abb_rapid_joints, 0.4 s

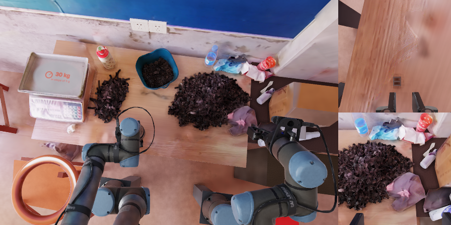R joints -72 -54 -111 -78 83 16, 372 -329 425, 49 -1 -87, -1 -100 0, 87. L joints -83 -77 -143 -51 89 -100, 318 168 65, 0 0 -100, 96 28 0, 22. Camera 210 3 1254, 21 3 -98, 13 -99 0
T_ROB_R: MoveAbsJ [-72.1,-53.6,-111.3,-78.2,82.5,15.7], vmax, fine, tool0;
T_ROB_R: g_MoveTo 87.4;
T_ROB_L: MoveAbsJ [-83.0,-77.1,-142.7,-50.9,88.6,-99.6], vmax, fine, tool0;
T_ROB_L: g_MoveTo 22.1;

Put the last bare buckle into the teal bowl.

T_ROB_R: g_MoveTo 87.5;
T_ROB_L: MoveAbsJ [-82.5,-76.5,-144.2,-50.2,88.6,-98.9], vmax, fine, tool0;
T_ROB_L: g_MoveTo 22.2;
